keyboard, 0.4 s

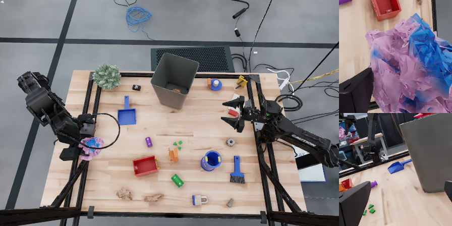R 254 859 381, -97 9 21, 22 25 94, 80. L -299 753 189, 29 91 -28, -8 -27 -96, 65. Camera 1031, 0 92 40, 100 0 0

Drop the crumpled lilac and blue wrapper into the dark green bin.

L> r3 x41
